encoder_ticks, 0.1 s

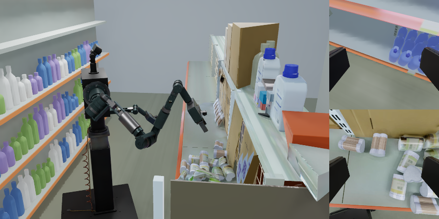R joints -47 50 112 -102 27 123 -2, 595 -633 207, 51 -15 -85, -29 -96 -1, 80. L joints -80 -88 102 -103 15 46 -18, 602 421 -209, 75 2 -67, 2 -100 -1, 80. Torso joints 84. Base. Head 0 36. Camera -35 -2103 885, 25 91 -34, 96 -26 0
1515,2620,3328,891,2361,3452,2026,80,1140,1041,3210,872,2215,2577,1842,80,84,0,0,2048,2048,2452

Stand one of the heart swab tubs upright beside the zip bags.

1515,2620,3328,891,2361,3452,2026,80,1140,1041,3210,872,2215,2577,1842,80,84,4,6,2056,2048,2452
